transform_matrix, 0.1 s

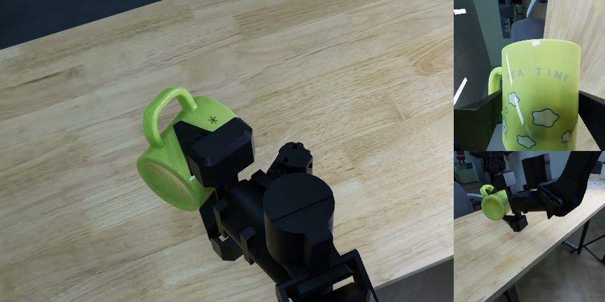R 554 58 135, 93 28 -23, -23 -3 -97, 81. Camera 273 132 721, 41 -17 -89, -38 -92 0
matrix: 0.276 -0.230 0.933 0.554 -0.961 -0.032 0.276 0.058 -0.034 -0.973 -0.230 0.135; gripper: 0.081

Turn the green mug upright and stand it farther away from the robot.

matrix: 0.347 -0.072 0.935 0.584 -0.854 -0.436 0.284 0.074 0.387 -0.897 -0.213 0.135; gripper: 0.074
